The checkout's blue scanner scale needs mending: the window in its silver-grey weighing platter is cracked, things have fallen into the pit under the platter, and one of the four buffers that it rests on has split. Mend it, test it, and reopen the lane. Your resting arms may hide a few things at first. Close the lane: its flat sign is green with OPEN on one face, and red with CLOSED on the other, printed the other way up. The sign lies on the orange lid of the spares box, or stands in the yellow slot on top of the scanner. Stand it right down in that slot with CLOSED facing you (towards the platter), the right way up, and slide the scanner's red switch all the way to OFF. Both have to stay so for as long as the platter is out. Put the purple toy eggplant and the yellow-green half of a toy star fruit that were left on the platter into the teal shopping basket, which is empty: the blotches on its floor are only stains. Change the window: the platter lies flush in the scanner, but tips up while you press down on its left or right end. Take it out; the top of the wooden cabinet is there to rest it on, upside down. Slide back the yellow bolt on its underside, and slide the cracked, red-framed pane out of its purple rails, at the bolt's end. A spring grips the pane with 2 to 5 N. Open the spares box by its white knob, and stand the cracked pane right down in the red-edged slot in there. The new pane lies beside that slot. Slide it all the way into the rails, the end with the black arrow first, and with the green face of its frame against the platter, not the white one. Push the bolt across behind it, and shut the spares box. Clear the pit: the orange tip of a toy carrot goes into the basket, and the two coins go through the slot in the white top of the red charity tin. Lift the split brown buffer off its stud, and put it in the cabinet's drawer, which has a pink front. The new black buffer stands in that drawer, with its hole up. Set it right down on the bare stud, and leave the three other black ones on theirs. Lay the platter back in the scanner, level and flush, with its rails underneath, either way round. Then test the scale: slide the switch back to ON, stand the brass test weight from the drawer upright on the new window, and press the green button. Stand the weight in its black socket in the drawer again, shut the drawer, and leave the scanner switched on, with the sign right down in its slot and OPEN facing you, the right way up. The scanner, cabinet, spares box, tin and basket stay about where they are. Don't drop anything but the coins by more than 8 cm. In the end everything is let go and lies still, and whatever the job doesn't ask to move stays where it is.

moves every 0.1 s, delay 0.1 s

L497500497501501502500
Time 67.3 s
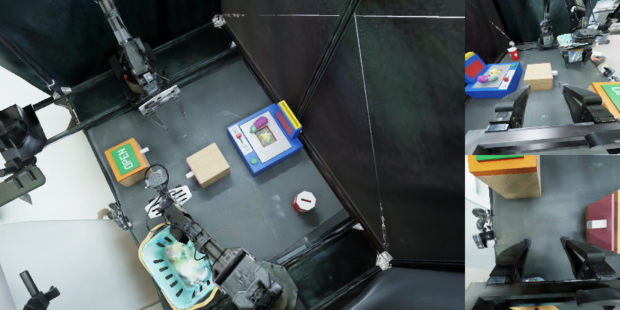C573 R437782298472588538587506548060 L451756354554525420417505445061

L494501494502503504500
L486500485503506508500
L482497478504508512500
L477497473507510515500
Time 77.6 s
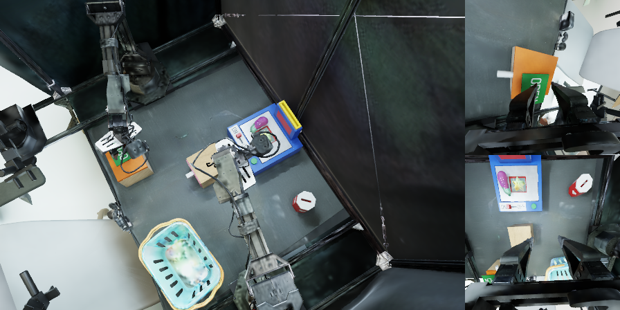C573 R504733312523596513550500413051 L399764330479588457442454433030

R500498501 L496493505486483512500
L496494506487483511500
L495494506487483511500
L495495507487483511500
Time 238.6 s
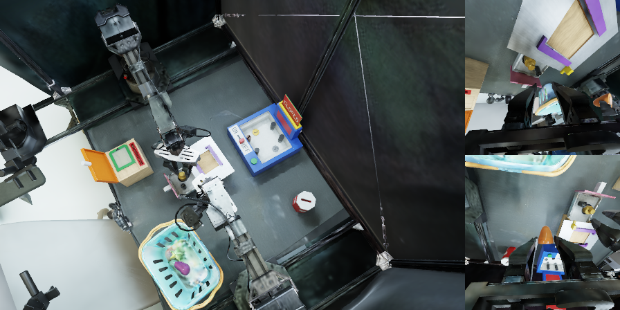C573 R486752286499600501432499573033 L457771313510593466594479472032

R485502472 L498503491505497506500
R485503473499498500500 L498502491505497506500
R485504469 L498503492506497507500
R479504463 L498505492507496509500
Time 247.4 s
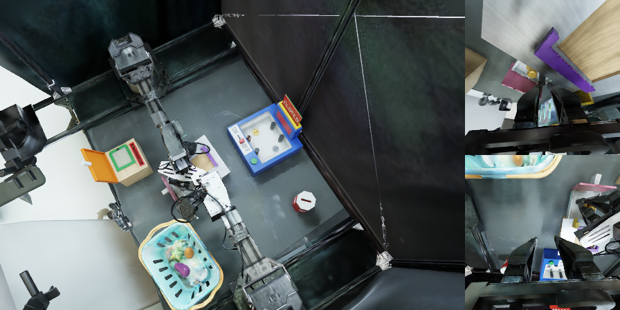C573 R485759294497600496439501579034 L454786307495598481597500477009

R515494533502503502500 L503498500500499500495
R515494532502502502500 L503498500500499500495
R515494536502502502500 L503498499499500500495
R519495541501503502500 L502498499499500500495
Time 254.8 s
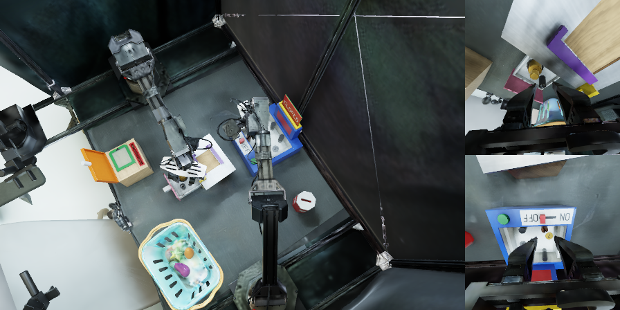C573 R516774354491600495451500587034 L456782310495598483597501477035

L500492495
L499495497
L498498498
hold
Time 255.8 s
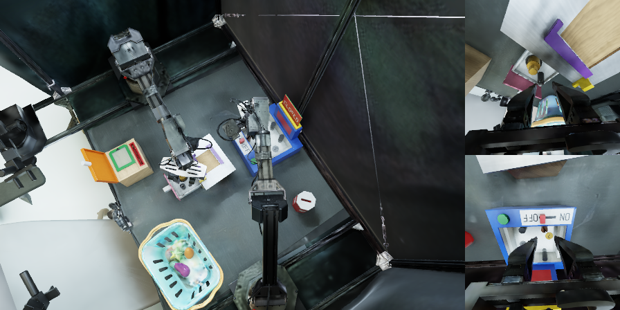C573 R516774355491600495451500587034 L457780309495598481598500478033

L492504497
L494504499
L495503500
L497503502
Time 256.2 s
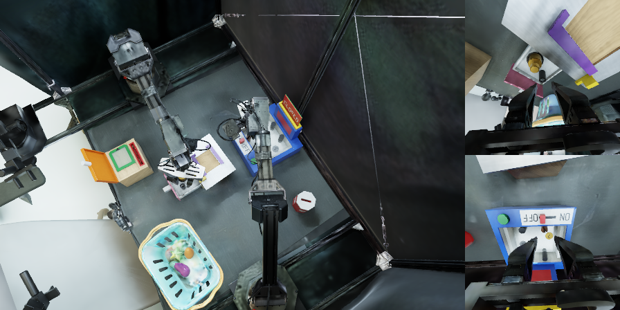C573 R516774355491600495451500587034 L455780308496598480597500477031

L497503502
L498504502
L497503502
L497504502
L498503502
L499501501
L499502500
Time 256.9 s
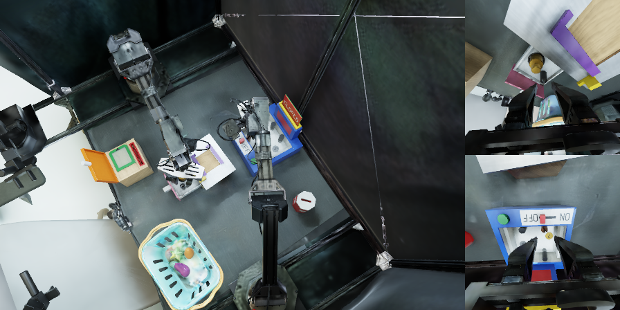C573 R516774355491600495451500587034 L455781308495598481597500477031

L500500500
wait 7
L500501500
L500503500
L500506500
L500507499
L500509499
L499512499
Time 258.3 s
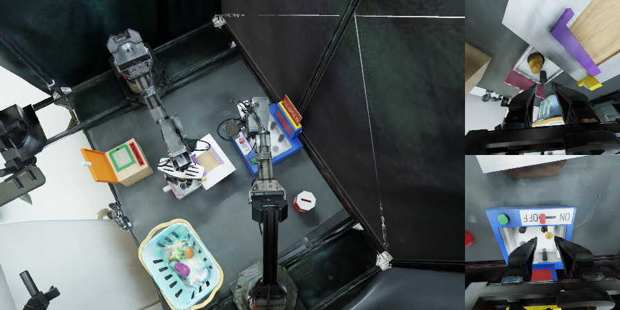C573 R516774355491600495451500587034 L455782308496598480597500477031

L498513500
L498513500
L498510499
L497510499
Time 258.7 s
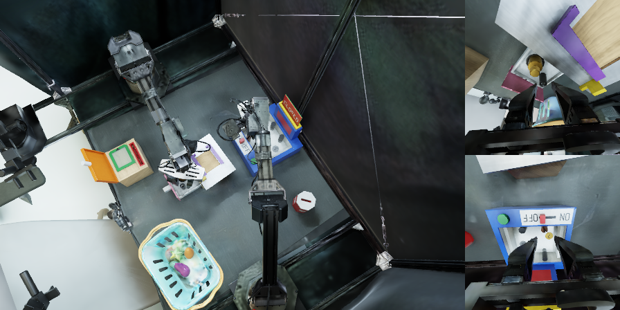C573 R516774355491600495451500587034 L455784308496598480597499478031

L497507500
L498506500
L498505500
L498505500
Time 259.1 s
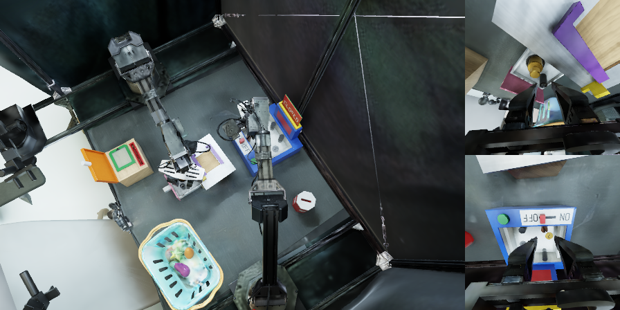C573 R516774355491600495451500587034 L455785308496598480597500477031

L498505500501500500495
L498503500501500500495
L498503500501500500490
L500501500500500500490
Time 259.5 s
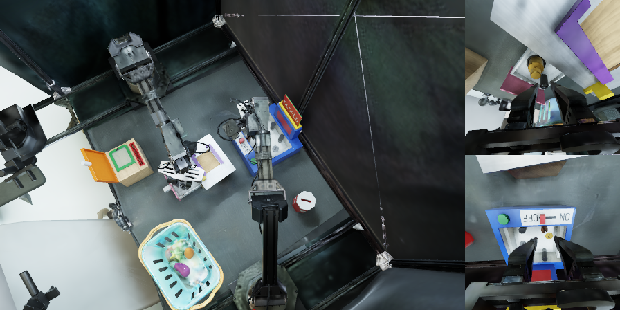C573 R516774355491600495451500587034 L454786307496598481597500477024

L501500501500499500490
L501499500500500500491
L500500500500500500495
L501500501500500500495
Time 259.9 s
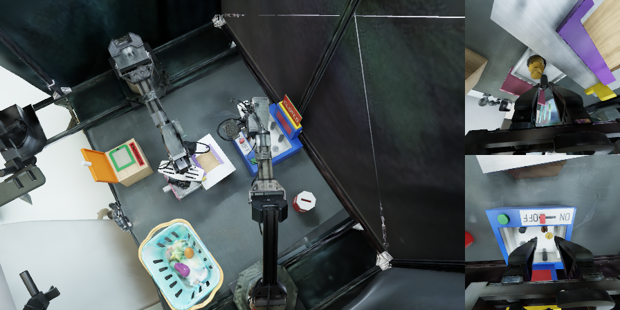C573 R516774355491600495451500587034 L454786307495598481597500477018

L500499500500500500495
L500500500500500500505
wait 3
R500503499
R499507500
R499511499
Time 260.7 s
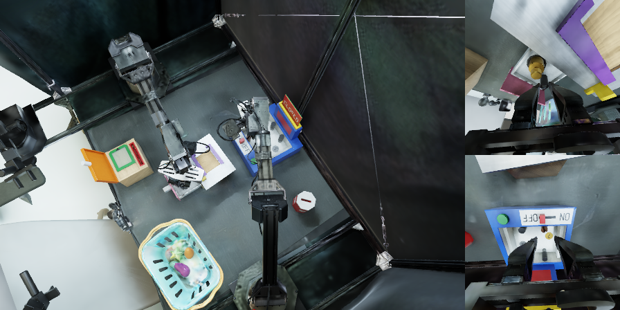C573 R516775355491600496451500587034 L454786307495598481597500477018

R498514498
R497513498
R498511498
R499505498
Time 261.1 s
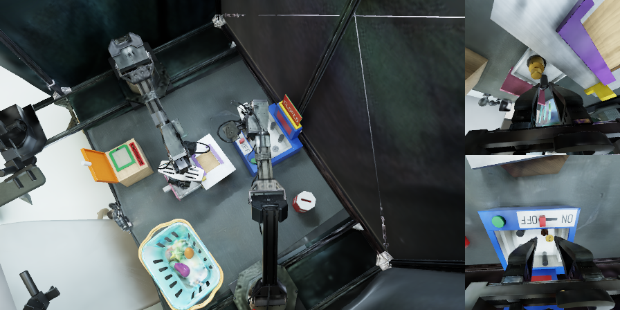C573 R516779355491600495451500587034 L454786307495598481597500477018

R499502498
R499499499
R499498499
R498499499
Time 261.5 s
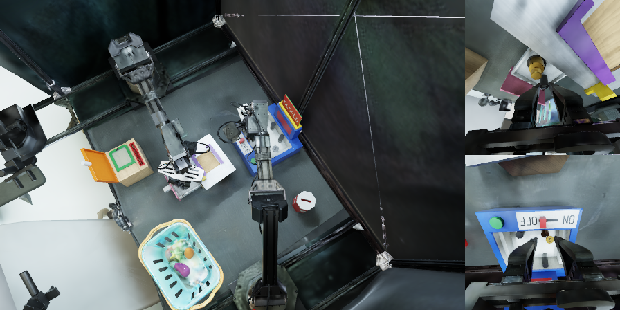C573 R516780355491599495451500587034 L454786307495598481597500477018

R498501499
R498504499
R498507498
R498505498
R497504499
R497504499
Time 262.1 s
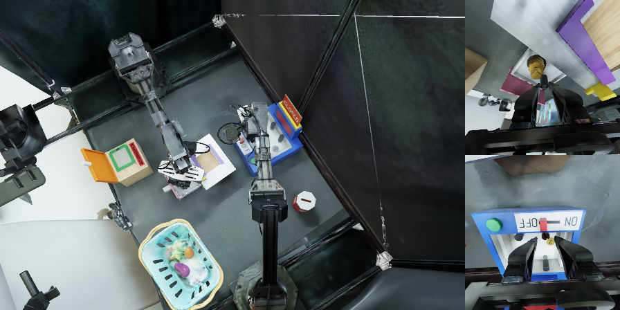C573 R515783354491599495451500587034 L454786307495598481597500477018

R498503499
R498502499
R498501500
R497501499
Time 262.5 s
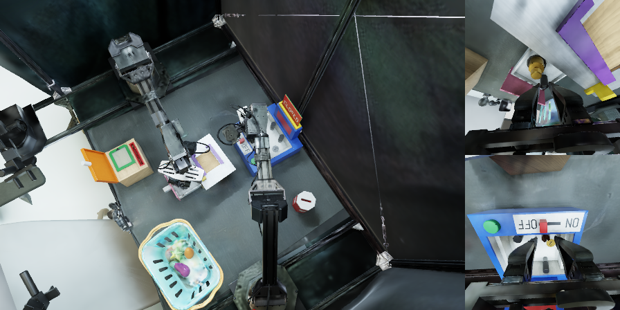C573 R515784354491599495451500587034 L454786307495598481597500477018

hold
R498499499500500501495
R498498500500500500495
R499498500500500500490
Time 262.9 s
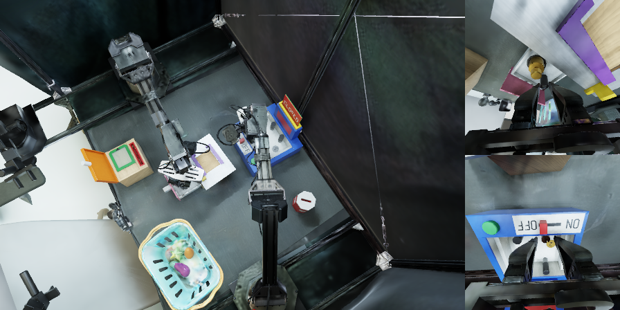C573 R515785354491599495451500587030 L454786307495598481597500477018

R499499499500500500490
R499499500500500500490
R500498500500501500490
R500498500500500500490
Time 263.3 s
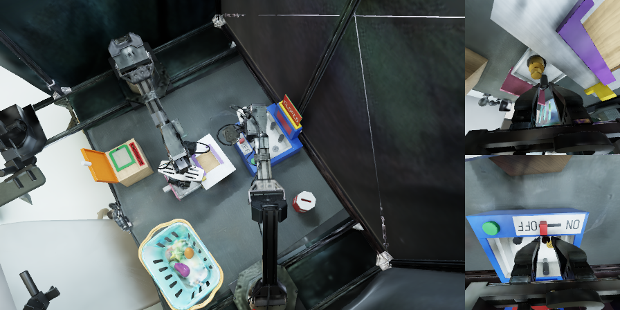C573 R515785354491599495451500587019 L454786307495598481597500477018

R500498500501500500492
R500498500501500500495
R500498501501500500495
R500498500500500500505
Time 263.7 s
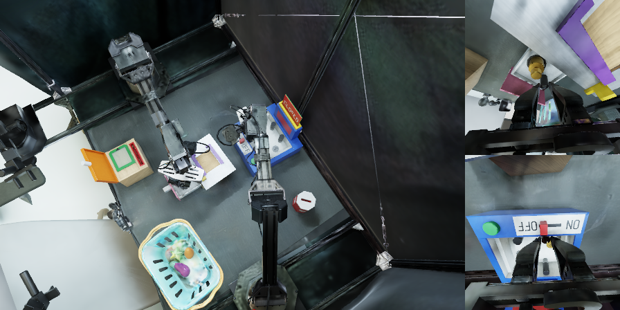C573 R515785354491599495451500587017 L454786307495598481597500477018

R500498501
hold
hold
hold
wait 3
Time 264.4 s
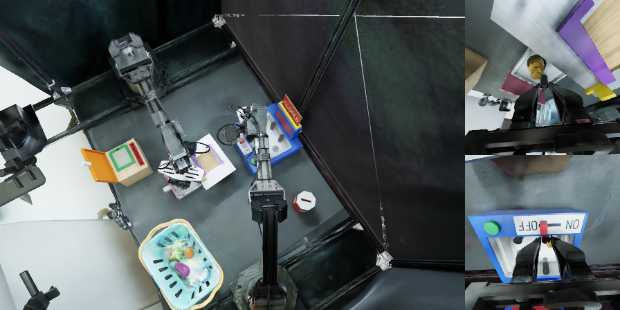C573 R515784354491599495451500587017 L454786307495598481597500477018

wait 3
L500496500
L500491499
L500480498
L501469495
R500498500 L502460493497500497500
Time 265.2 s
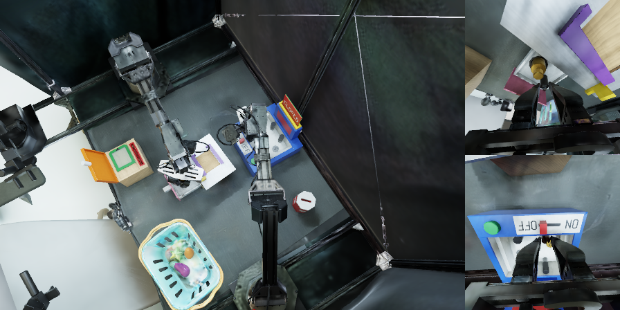C573 R515784354491599495451500587017 L453783309494598483597502477018

R500497499 L502458493496502495500
R501492500 L502463496494505490500
R500487499 L502468499492507486500
R500480498 L502474503491509482500
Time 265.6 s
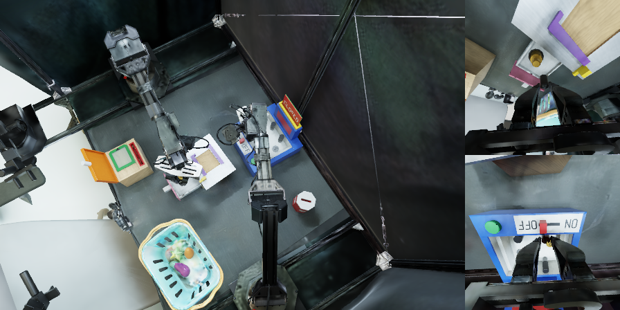C573 R515783354491599495451500587017 L454774308500598480597494475018

R502475497 L503480508491510481500
R499465493501498500500 L503483509491511480500
R497457490501495500500 L503484511491511481500
R497464492502495500500 L501488507493508486500
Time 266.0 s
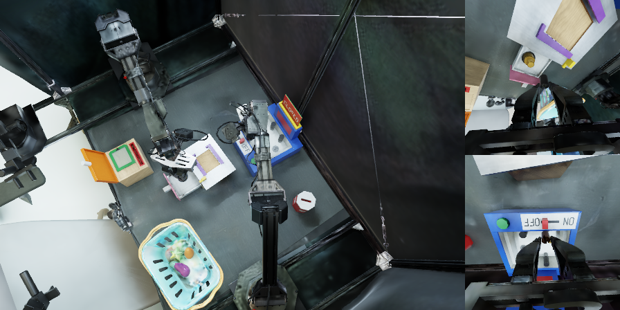C573 R515774352491599494449501586017 L456767312521593468589469466018

R488468489501492500500 L502490507494507488500
R483469485501489500500 L502491508494508488500
R477467481500487500500 L502491508494508488500
R474473477500486500500 L502490508493509488500
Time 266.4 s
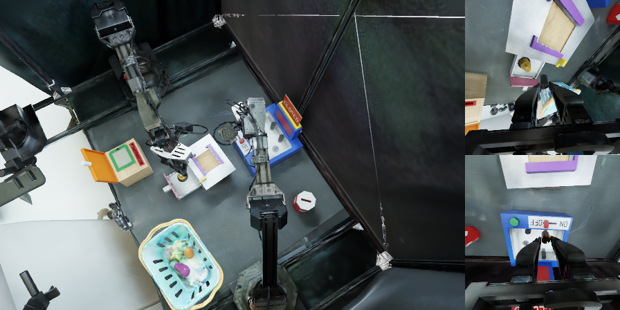C573 R509763349491599495440499580017 L457764316530587461581455462018

R472479474499486500500 L501491508493509488500
R471481473499486500500 L501491509493510487500
R481488481499491500500 L501494505496507491500
R480491480499491499500 L502494506495506492500
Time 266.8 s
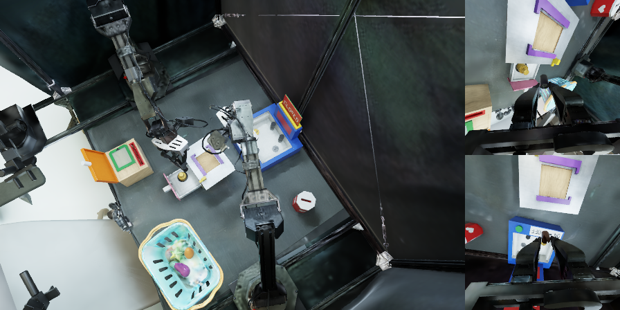C573 R499757341492599493428499569017 L457762320537579451570442459018

R478493477499489499500 L503494509494507491500
R473491473500487500500 L504493512493508490500
R478493480500490500500 L506494508495506492500
R478496479500490500500 L506495509495506492500
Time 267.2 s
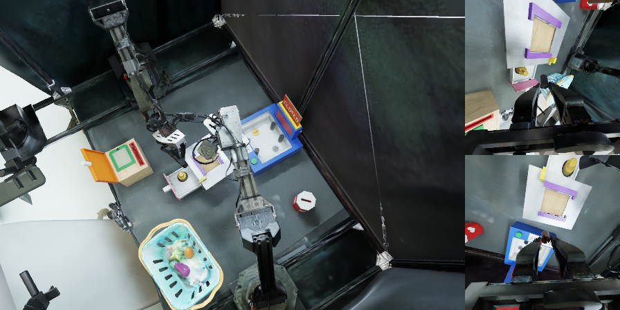C573 R492754336493599493421499561017 L457760322540573444562434458018

R477499477499489499500 L505495512493507491500
R472499473499488499500 L506493515492508490500
R478500479499491499500 L505495511494505493500
R478502479499490500500 L505496511494504493500
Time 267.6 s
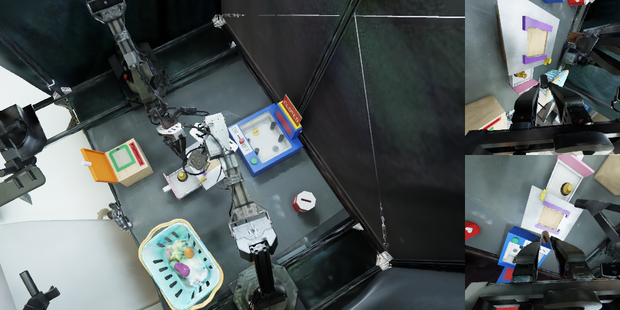C573 R481753328494600492413499549017 L458758327542563435552424460018

R478504478499489500500 L504496513493505491500
R473505474499487499500 L506493516491506489500
R478504479499490499500 L505496511494504492500
R478508479499490499500 L504496511494503492500
